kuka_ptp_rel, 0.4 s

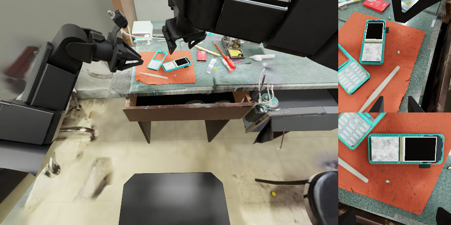R joints -78 17 83 -89 -76 -48 79, 631 -22 133, 24 11 -96, 39 -92 0, 71. L joints 33 -28 -20 92 62 -41 -68, 583 116 128, 32 -76 -57, -92 -39 0, 22. Torso joints 116. Base. Camera 216 22 429, 49 0 -87, -2 -100 0

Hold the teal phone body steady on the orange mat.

L: GRIP(21.2)
SET_base({forward 20.3, left 1.8, turn_left 0.00})
